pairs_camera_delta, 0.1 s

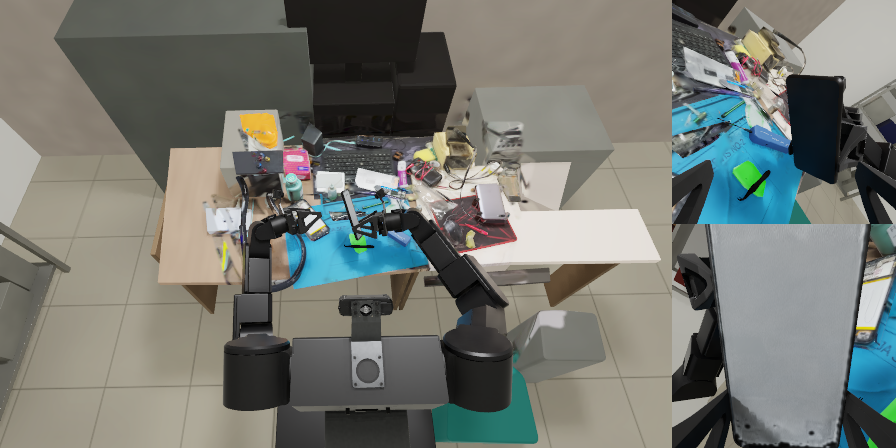R 68 8 1215, -96 15 23, 20 -20 96, 72. L -73 -32 1202, 89 -32 32, 37 12 -92, 99. Camera 1207, -2 -49 -87

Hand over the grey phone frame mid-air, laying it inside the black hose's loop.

R: position x=-13 y=-13 z=+7 rotation rx=-4.1 ry=-6.2 rz=+6.9 grip=-41 | L: position x=+24 y=-12 z=+8 rotation rx=-2.7 ry=+9.5 rz=+2.7 grip=-1
